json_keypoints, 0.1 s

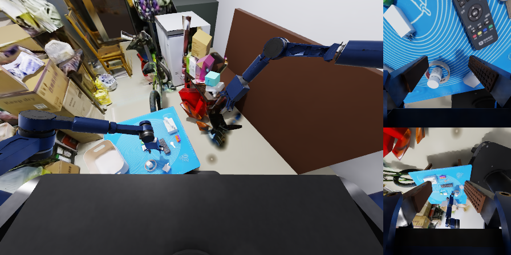R 480 -155 441, -1 39 -92, -96 -25 -10, 58. L 359 266 77, -8 6 -99, 0 -100 -6, 69. Base. Camera 22 1 947, 54 0 -84, 0 -100 1
{"right": {"points": [481.7, -202.6, 551.6, 517.7, -145.6, 445.1, 442.8, -165.1, 437.6]}, "left": {"points": [368.9, 258.5, 196.8, 359.1, 221.2, 74.8, 359.3, 310.3, 80.1]}, "base": [0.0, 0.0, 0.000]}

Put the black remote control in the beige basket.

{"right": {"points": [481.8, -202.7, 551.9, 518.3, -145.6, 445.3, 442.4, -165.4, 437.8]}, "left": {"points": [395.5, 242.8, 192.9, 399.8, 203.6, 70.9, 378.7, 291.2, 75.4]}, "base": [0.0, 0.2, 0.000]}
